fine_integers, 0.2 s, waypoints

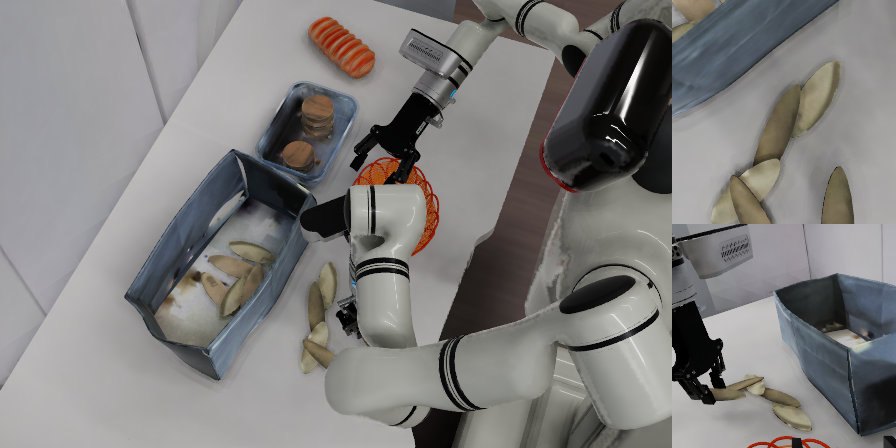R 347 -136 103, 28 86 -43, 90 -38 -19, 61. L 268 87 55, 2 0 -100, -66 -75 -1, 24. Camera 98 595 1227, 20 -47 -86, -92 -39 0
34699,-13608,10270,-18851,-10862,-10222,6120,26842,8743,5527,-29370,11097,-258,2370

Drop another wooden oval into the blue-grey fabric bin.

34699,-13608,10270,-18851,-10862,-10222,6120,30065,8978,9834,-29584,10448,-860,1284
